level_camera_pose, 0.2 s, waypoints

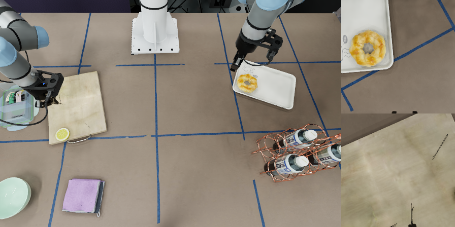R -457 715 365, 0 100 0, -10 0 -100, 1. L 286 605 488, 1 100 0, -45 0 -89, 24. Camera 810, 4 91 41, 100 -4 0
R386679341500600500490500400001 L572651372501600500455500411024

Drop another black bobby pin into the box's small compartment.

R356674336500600500512500401000 L572651372500600500454500411025
